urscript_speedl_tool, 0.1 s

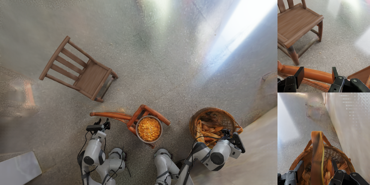R 635 1115 -181, 65 72 24, 35 -1 -94, 60. L -307 1210 -80, 7 74 67, 99 -15 6, 59. Camera 1722, -2 99 11, 100 2 0

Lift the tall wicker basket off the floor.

speedl(in_tool([0.000, 0.000, 0.000, 0.00, 0.00, 0.00]), a=5) # right
rq_move(81) # right
speedl(in_tool([0.000, 0.000, 0.000, 0.00, 0.00, 0.00]), a=5) # left
rq_move(81) # left
